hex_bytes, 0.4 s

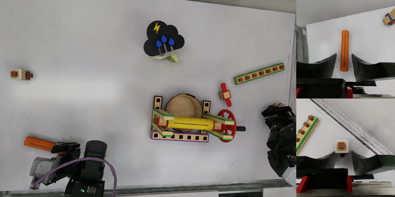R 644 678 -99, 66 49 57, 66 -1 -75, 53. L -200 655 -211, -84 48 26, 30 0 95, 52. Camera 702, 16 98 -6, 99 -16 0

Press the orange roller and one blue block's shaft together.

7FC80781480D8067FE6367DF80087C800800800663
